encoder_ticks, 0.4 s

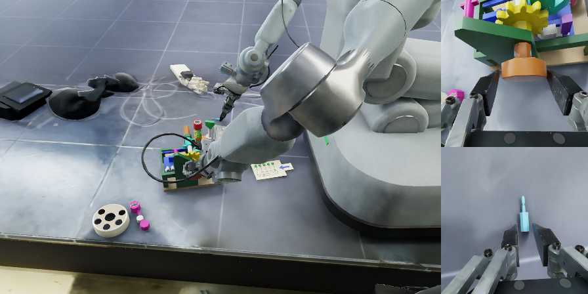R joints -52 38 -34 90 93 -7 42, 344 -314 16, 36 -9 -93, -24 -97 0, 20. L joints -4 -45 97 -86 -38 -3 -2, 435 100 108, 34 -57 -75, -94 -15 -31, 56. Camera 368 863 873, -1 -76 -65, -100 2 0
1455,2483,1659,3073,3102,1963,2528,20,2006,1532,3147,1070,1610,2017,2030,56

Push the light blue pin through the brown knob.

1457,2487,1659,3063,3101,1962,2521,0,2006,1532,3147,1070,1610,2017,2030,3
